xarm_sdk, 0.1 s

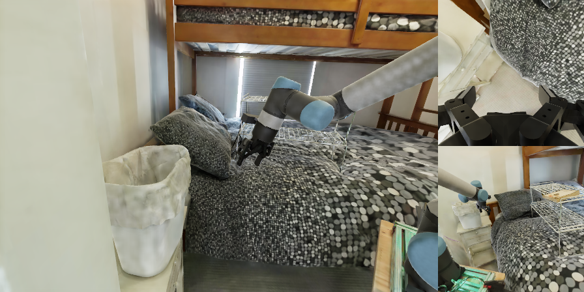R 533 43 174, 29 15 -95, -18 -96 -21, 85. Camera 182 630 475, 60 -73 -33, -76 -65 3
arm.set_servo_cartesian([532.5, 42.7, 173.6, -167.7, -14.5, -14.0])
arm.set_gripper_position(849)

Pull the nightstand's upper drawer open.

arm.set_servo_cartesian([562.1, 76.0, 123.2, -166.5, -20.3, -4.8])
